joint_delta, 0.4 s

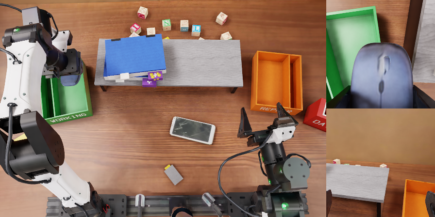R joints 1 0 0 0 -7 0, 244 -227 203, 99 13 -1, 13 -99 -1, 95. L joints 11 109 95 -66 6 7, 395 312 153, 20 -7 -98, 5 -100 9, 58. Camera 24 27 902, 31 1 -95, -2 -100 -2

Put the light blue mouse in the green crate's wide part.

L526517489523455477495
